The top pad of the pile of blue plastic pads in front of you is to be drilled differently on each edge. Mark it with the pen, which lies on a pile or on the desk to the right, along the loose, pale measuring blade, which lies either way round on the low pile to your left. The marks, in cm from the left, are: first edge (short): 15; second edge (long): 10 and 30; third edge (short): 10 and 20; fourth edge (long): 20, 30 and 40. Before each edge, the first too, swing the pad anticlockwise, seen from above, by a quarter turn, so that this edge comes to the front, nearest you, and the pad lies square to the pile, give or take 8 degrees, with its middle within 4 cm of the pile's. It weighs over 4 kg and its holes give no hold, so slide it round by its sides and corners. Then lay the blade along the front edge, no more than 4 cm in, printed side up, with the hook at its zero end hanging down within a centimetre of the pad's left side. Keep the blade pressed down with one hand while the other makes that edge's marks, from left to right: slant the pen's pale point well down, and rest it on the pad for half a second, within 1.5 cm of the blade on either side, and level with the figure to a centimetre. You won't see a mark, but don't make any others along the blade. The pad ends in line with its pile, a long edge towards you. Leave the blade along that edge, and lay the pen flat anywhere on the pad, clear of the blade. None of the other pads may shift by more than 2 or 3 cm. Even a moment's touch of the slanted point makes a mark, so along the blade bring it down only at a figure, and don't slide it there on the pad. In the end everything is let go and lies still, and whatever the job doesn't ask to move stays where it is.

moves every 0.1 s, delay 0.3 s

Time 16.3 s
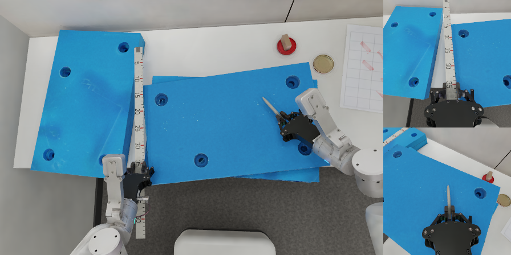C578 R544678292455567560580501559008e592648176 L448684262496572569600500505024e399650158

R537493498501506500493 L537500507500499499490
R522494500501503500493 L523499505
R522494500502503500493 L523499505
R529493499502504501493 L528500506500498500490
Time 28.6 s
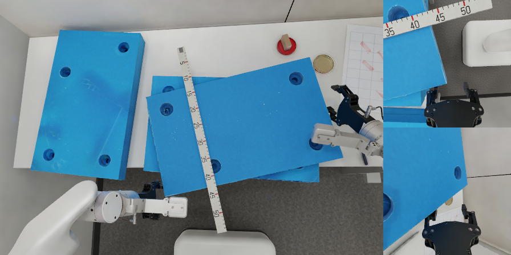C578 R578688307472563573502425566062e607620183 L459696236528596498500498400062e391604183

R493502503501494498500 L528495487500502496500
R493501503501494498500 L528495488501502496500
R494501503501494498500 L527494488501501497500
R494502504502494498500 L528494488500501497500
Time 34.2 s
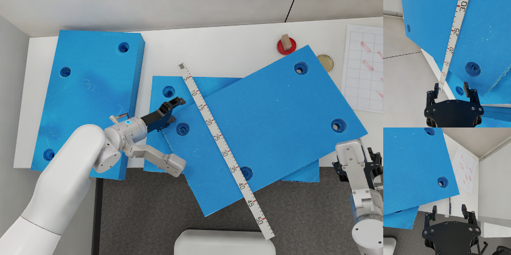C578 R584679266524569568585451520062e619628160 L472679299551571548451570448062e411607199

hold
R502503500500505502500 L494502509502501500500
R504506499499509505500 L488504517504503500500
R502511499499508505500 L484506520505503501500
R503512500499507504500 L484506520505503501500
R501516500499504502500e498500504 L489511513503502500500
R500517501e499498504 L494517507
R500516501 L498522501
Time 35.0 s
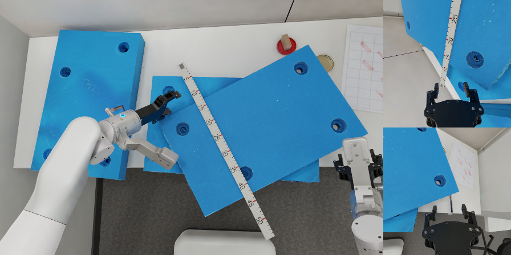C578 R586682266527572564590457510062e618630161 L467680306554568550448574456062e415610200

R500516502 L499523499
R497511502 L501515496
R497506502 L503505494
R497501504 L503501494
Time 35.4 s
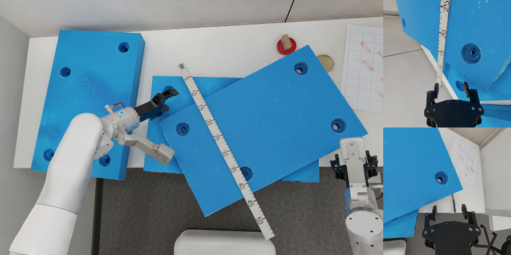C578 R586688266528571564590457508062e617630162 L466686308554567551449574457062e420614202

R497500504 L503500496
R496499504 L504501495499502500500
R497498504501499501500 L506503494499503500500
R499498505501498500500 L505503490499501500500
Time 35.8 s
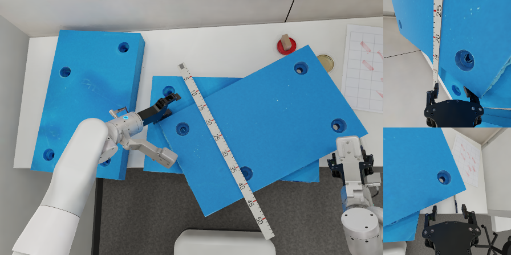C578 R585690267528572564590457508062e616631163 L467690306554567551449574456062e419615201

R500498506 L504503486499499499500
R501498508500497500500 L504502481498498499500
R500498509500496500500e502491505 L504502479498497499500
R501497511501496499500 L504501475499496498500
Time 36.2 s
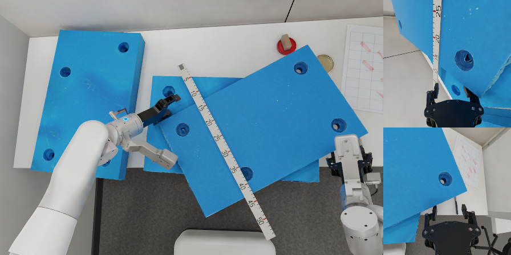C578 R585690269527572564590457510062e616631164 L466690304553567552449574456062e415614200

R502495514501495499500 L504501472499495498500
R501495516501495499500 L505500470498495498500
R500495516501495499500 L506499471499495497500
R498495517501494499500 L507499472499495497500
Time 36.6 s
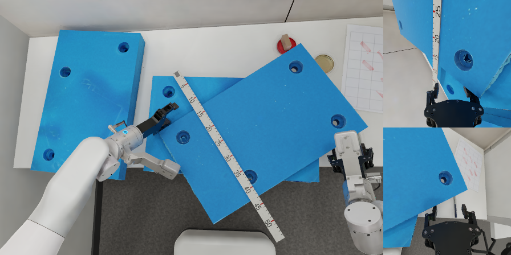C578 R586691272524572565588456516062e616629165 L465690296549567556454574451062e405612194

R496495518502494499500 L507500472499494497500
R494495519502494499500 L508500471499494497500
R492496520501494500500 L509500470498495497500
R490495522501493500500 L510500470497495497500
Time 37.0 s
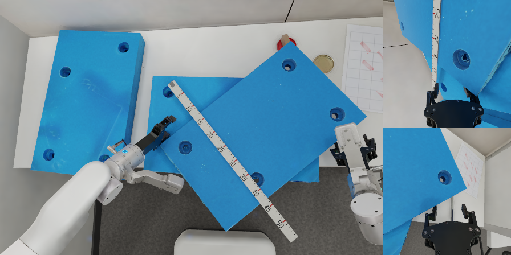C578 R588690277522571567585453522062e616627167 L464689287544566561461575447062e397610188

R489495522502493499500 L510500471497494496500
R486495523502492499500 L511500471495495494500
R484495524501491500500 L512500471493495493500
R481494525502490499500 L511499473492495493500
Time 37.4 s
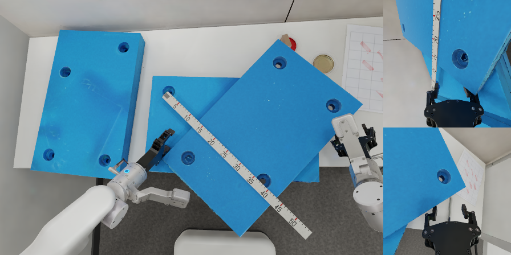C578 R588690284519570568582451528062e615625171 L464689278539566564468575442062e392610183

R479493526502488498500 L511499474491495493500
R477494525502487498500 L510500477491494494500
R476494524502488499500 L510500478492495494500e495506492
R475494523502488499500 L509499480492495494500e495506491
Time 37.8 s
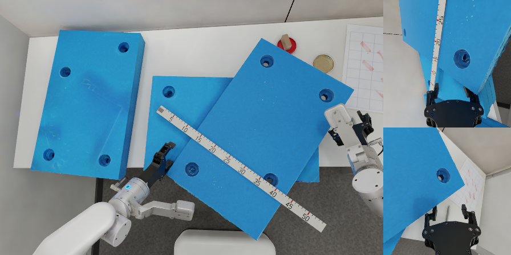C578 R586690292514569571576447537062e612624176 L466690269538569562481571433062e389610179

R474494523502487498500 L507500481492494494500
R472494522501488498500 L507499483493495494500
R470494520501489498500 L506500484493495495500
R468494520502488498500 L505500485493495496500
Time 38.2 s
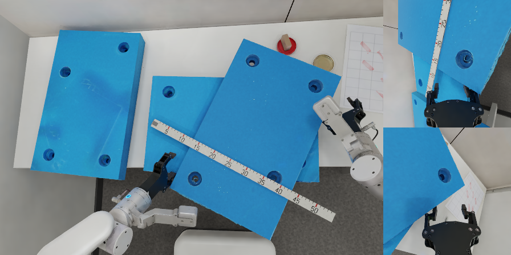C578 R582690301506568573567443548062e608622181 L467690261537573557493564423062e387612176

R467495519502488499500 L505500486493496496500
R467496517502489499500 L504500487494496496500
R466496516502489499500 L503500487494496497500
R464497515501489499500 L502500488493496498500
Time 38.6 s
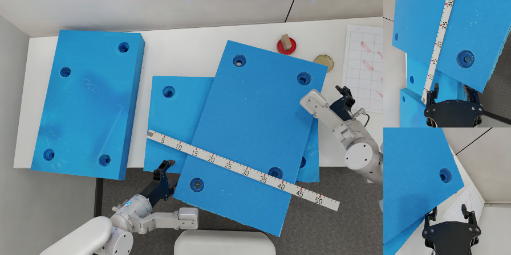C578 R576689308499567574557439556062e603620187 L467691256536576553504556417062e386612174

R463497514501489499500 L501500489494496498500
R462496513502489499500 L501500490495496499500
R462496512502489499500 L500500490494496499500
R461497511501490499500 L499500491494497499500
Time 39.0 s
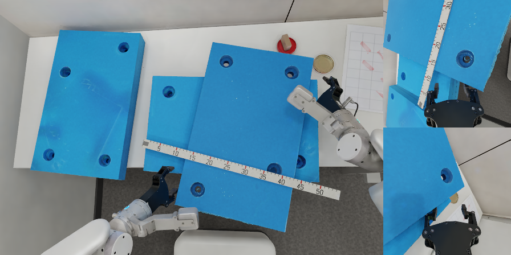C578 R567689315493566575546436561062e596620193 L467691251535580548513547413062e385612173

R461497510501490499500 L499500492495497499500
R460497509501490499500 L497500493495496500500
R460497508501490499500 L496499493495496500500
R460497507501491500500 L496499494496497500500
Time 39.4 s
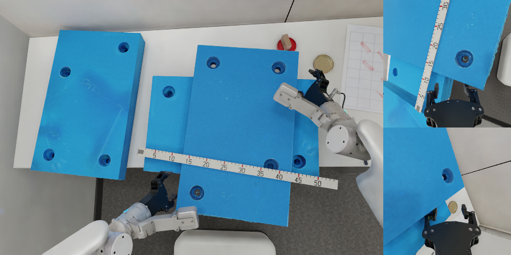C578 R559689320487565575537433565062e589620197 L466692247533584543518539410062e385612172

R462497506501492500500 L496499495497497500500
R468498503501493500500 L496499497497497500500
R481498501501496500500 L497499499
R492498500 L498498501
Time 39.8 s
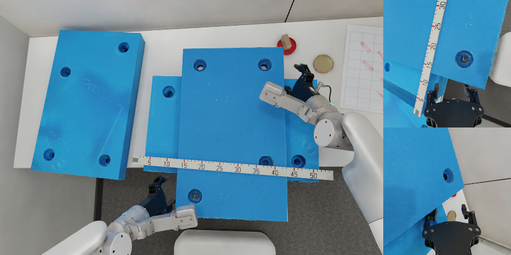C578 R551689323483565574530432566062e582620200 L465693244531587539522534409062e385612172

R496498500 L498498501
R498498501500499500500 L498498502
R501498501 L498498502
R504498501500501499500 L498498501
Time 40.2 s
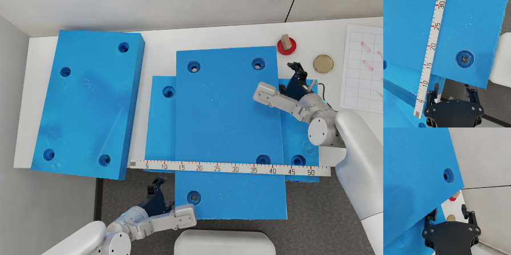C578 R548689324481564574527431567062e579620201 L464693243530587538523532408062e385612172

R506498502 L497498501
R505498502 L498498501
R503499501 L499498501
hold
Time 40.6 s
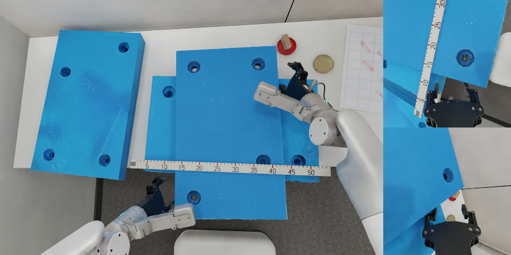C578 R549689324482564574527431567062e579620201 L463693243530588538524532408062e384612172

hold
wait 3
R505485499500504504466 L500495500499502498500
R510471497499508508466 L499490500498504496500
R512466499499508508478 L496490502498503496500
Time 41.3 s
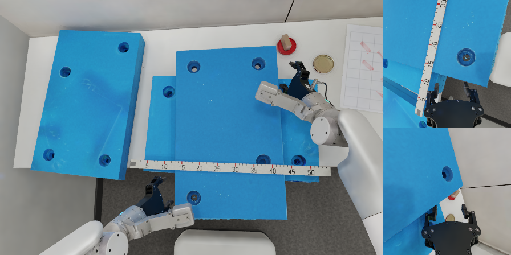C578 R549688325482564574527431567062e581619201 L463692244530587538524532408062e384611171

R519481492499508508495 L496490502498502497500
R526495483498508509500 L496489502497502497500
R532504479498508508500 L497488502497503496500
R532506479498508508500 L496490504498503496500
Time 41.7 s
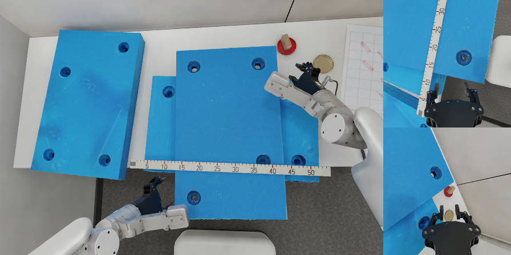C578 R554678323483564575542436564029e589616198 L463689243537587533520527406062e383609169

R531508478498508508500 L496492505498502496500
R532508478498508508500 L496492505498502496500
R521507485498505505500 L498494503
R521506485498505505500 L497496505498501498480
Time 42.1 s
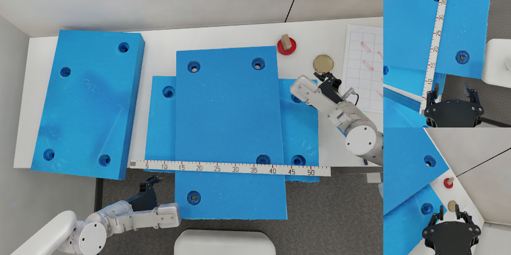C578 R566679314484564575557443560029e600617190 L462685244543586527517522404062e382608169

R524505481498507508500 L497496505497503497480
R533508478498508508500 L497495508498503496487
R522507485499505504500 L498497506499501498500
R521506485499505504500 L497499507498501498500
